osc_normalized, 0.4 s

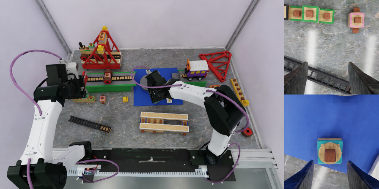R 316 -47 49, 47 17 -87, 36 -93 0, 38. L 267 330 201, 64 4 -77, 6 -100 0, 45. Camera -110 4 850, 49 3 -87, 1 -100 -3

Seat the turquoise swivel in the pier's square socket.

[0.005, 0.001, -0.024, 0.000, 0.000, 0.000, 0.14, 0.000, 0.000, 0.000, 0.000, 0.000, 0.000, -0.05]
